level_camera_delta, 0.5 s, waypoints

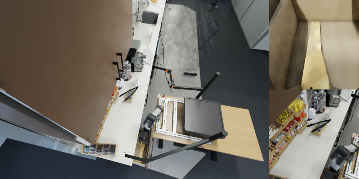R 103 1677 276, -17 62 -76, -97 1 22, 54. Camera 1719, 0 84 54, 100 0 0

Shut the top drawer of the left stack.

R498494500499500501515
